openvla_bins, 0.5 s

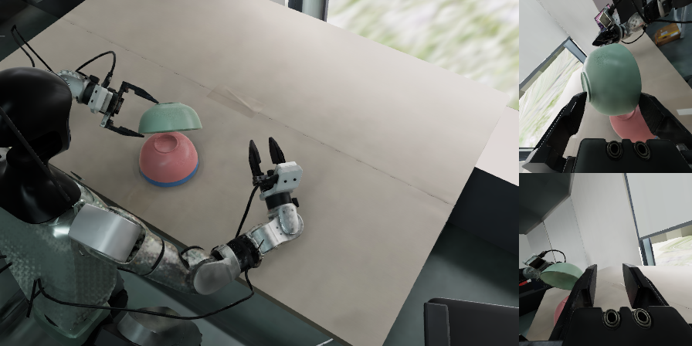R 3 -56 1105, -27 -94 23, 90 -16 41, 35. L -237 -113 1164, 92 40 4, -40 92 2, 71. Camera 1022, 0 -61 -80

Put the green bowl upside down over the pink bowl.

128 128 128 128 128 128 112 115 136 139 202 126 131 95
